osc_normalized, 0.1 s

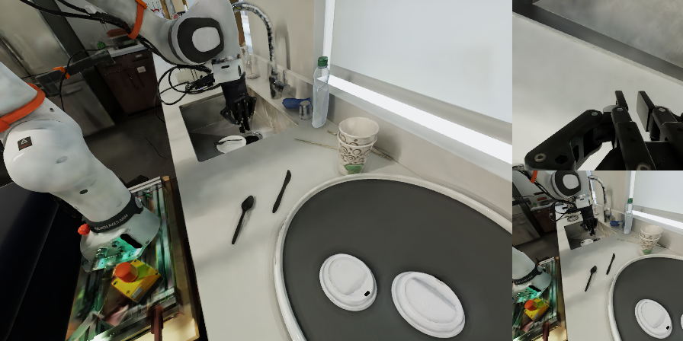R 429 94 79, 0 -9 -100, 93 36 -3, 17. Camera 276 -495 435, 20 71 -67, 91 -39 -15

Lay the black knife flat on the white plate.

[-0.003, -0.180, -0.007, 0.017, -0.007, -0.216, 0.57]
